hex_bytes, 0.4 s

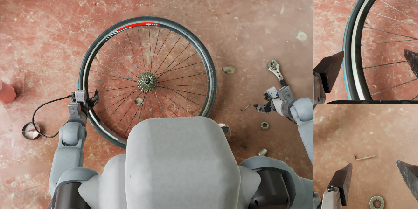R 476 1290 407, -23 89 39, 85 -1 52, 62. L -321 1266 461, 0 57 82, 100 1 -1, 81. Camera 1432, 0 96 29, 100 0 0

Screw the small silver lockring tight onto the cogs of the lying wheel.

5A884783383A6B77896517047018A883E7167E0341
